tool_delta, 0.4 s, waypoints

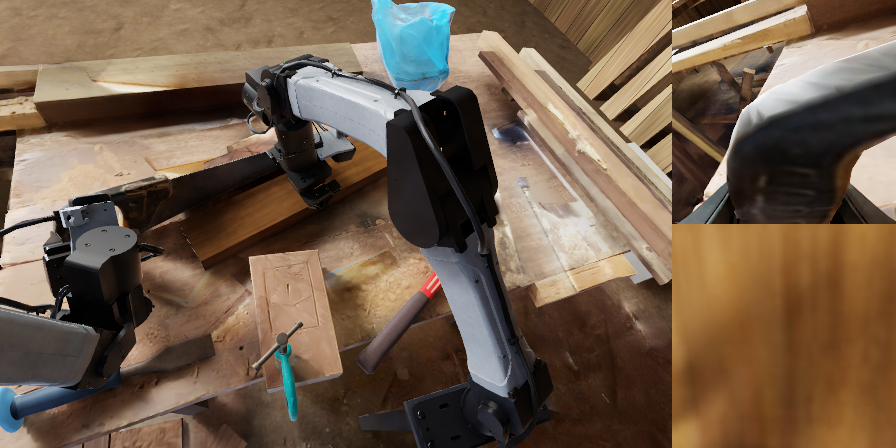R 12 544 404, 16 98 9, 58 -3 -81, 98. L -327 498 248, -69 27 68, 72 40 57, 44. Camera 567, 11 85 51, 99 -13 0

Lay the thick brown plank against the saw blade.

R500503499508501501501 L500500500500500500456
